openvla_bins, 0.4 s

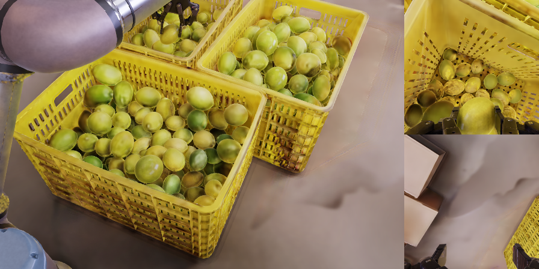R 569 -10 550, 10 22 97, -97 -20 15, 87. L -92 -304 1018, -18 68 71, -98 -13 -13, 48. Camera 828, 1 -64 -76

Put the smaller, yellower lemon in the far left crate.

128 128 128 128 128 128 255 125 167 173 128 128 128 92
